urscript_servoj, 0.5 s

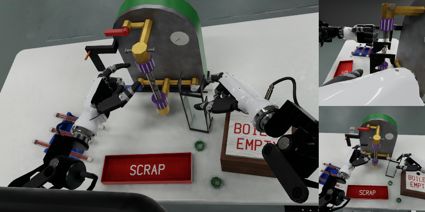R joints 62 -54 -12 108 -41 -33 11, 390 -121 157, 9 98 -16, 100 -9 1, 33, tips -42 124 188, -44 175 205, -49 122 151, -69 128 142, -89 134 133. L joints -11 4 -45 -99 65 34 -3, 423 24 207, 49 -78 39, 86 51 -6, 60, tips 37 83 198, 40 173 210, 44 111 154, 66 116 149, 87 119 142. Camera 6 -209 714, 53 25 -81, 13 -97 -22
servoj([1.0882, -0.9341, -0.2177, 1.8789, -0.7143, -0.5712, 0.1843]) # right
rq_move(168) # right
set_thumb([-0.042, 0.124, 0.188]) # right
set_index([-0.044, 0.175, 0.205]) # right
set_middle([-0.049, 0.122, 0.151]) # right
set_ring([-0.069, 0.128, 0.142]) # right
set_little([-0.089, 0.134, 0.133]) # right
servoj([-0.1861, 0.0659, -0.7877, -1.7248, 1.1322, 0.5884, -0.0569]) # left
rq_move(107) # left
set_thumb([0.037, 0.083, 0.198]) # left
set_index([0.040, 0.173, 0.210]) # left
set_middle([0.044, 0.111, 0.154]) # left
set_ring([0.066, 0.116, 0.149]) # left
set_little([0.087, 0.119, 0.142]) # left

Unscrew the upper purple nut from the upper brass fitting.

servoj([1.0497, -1.0491, -0.1803, 1.8779, -0.7185, -0.4782, 0.2349]) # right
rq_move(120) # right
set_thumb([-0.042, 0.120, 0.190]) # right
set_index([-0.043, 0.180, 0.205]) # right
servoj([-0.1953, -0.0435, -0.8067, -1.6794, 1.2161, 0.6010, -0.0285]) # left
rq_move(112) # left
set_thumb([0.037, 0.082, 0.198]) # left
set_index([0.040, 0.174, 0.210]) # left
